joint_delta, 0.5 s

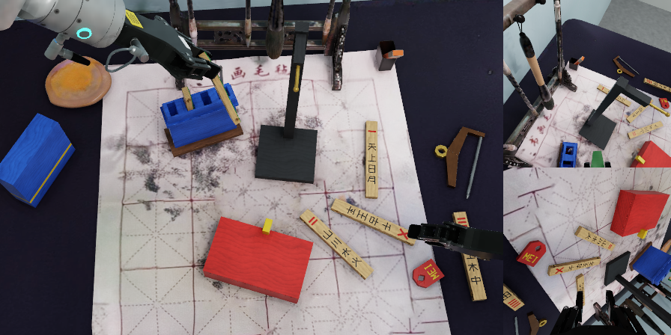R joints 88 82 -113 -122 -40 -19 21, 370 -184 112, 40 53 -75, 10 79 61, 28. L joints -99 33 102 -64 -72 41 -51, 561 82 240, 12 -64 -76, -89 -40 21, 18. Camera 164 52 808, 41 -3 -91, -6 -100 0

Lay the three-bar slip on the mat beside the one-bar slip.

R421528454443455695289502 L596612419378309520622482
